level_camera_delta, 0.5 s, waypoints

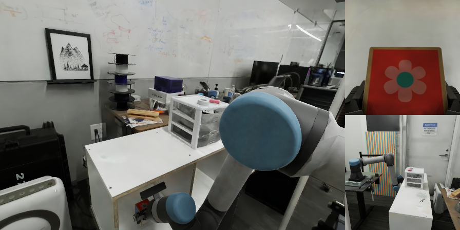R -61 601 501, -42 73 53, 79 1 62, 55. Camera 654, 3 34 94, 100 -8 0

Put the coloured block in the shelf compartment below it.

R501516501501500500466
